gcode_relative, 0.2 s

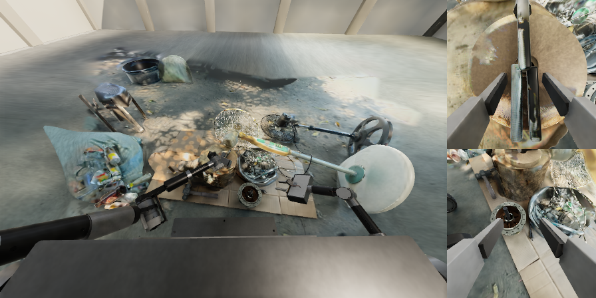R 443 -338 347, 41 57 -71, 81 -58 0, 45. L 670 -2 278, 45 -21 -87, -48 -88 -3, 44. Base. Camera 148 0 1085, 62 0 -79, -1 -100 -1

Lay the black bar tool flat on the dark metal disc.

T1 G91 G1 X0.0 Y0.0 Z0.0 A0.0 B0.0 C0.0 S44.5
T2 G91 G1 X-2.9 Y0.8 Z16.0 A-0.1 B-0.2 C0.2 S43.8
